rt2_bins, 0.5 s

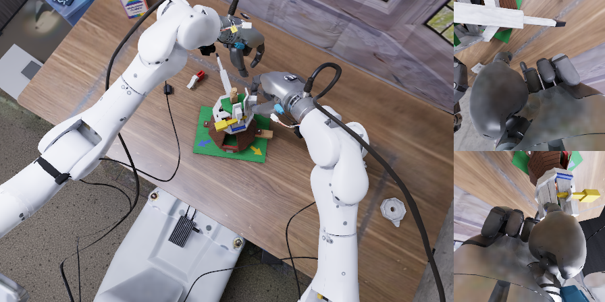R 602 -55 274, -17 32 -93, -93 -37 4, 12, tips -32 -155 234, -31 -174 235, -13 -152 139, 9 -147 136, 26 -157 126. L 693 1 241, -19 -18 -96, 98 0 -20, 25, tips -35 142 237, -35 175 237, -12 143 142, 9 141 144, 23 151 131. Camera 318 -134 956, 20 11 -97, 48 -88 0

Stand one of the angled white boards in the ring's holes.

0 128 128 128 128 128 128 184 126 132 130 127 124 130 128 128 128 128 128 128 128 128 128 128 128 128 128 128 128 191 128 128 128 128 128 128 128 128 128 128 128 128 128 128 128
